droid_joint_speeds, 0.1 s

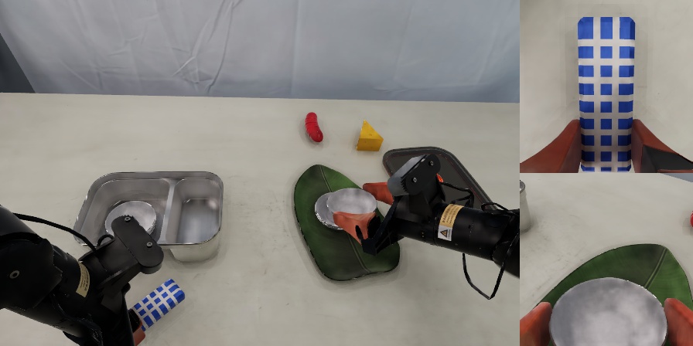R joints -4 114 -29 -56 -59 12, 352 -165 63, 62 65 -44, 72 -69 -2, 77. L joints -41 79 -27 -6 31 11, 164 150 47, 14 -16 -98, -71 -70 1, 33. Camera -7 -6 485, 71 -1 -70, 1 -100 2

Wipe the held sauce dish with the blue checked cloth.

[0.13, 0.23, -0.05, 0.24, -0.10, -0.18, 0.35, -0.01, 0.29, 0.05, -0.03, -0.25, 0.04, 0.80]
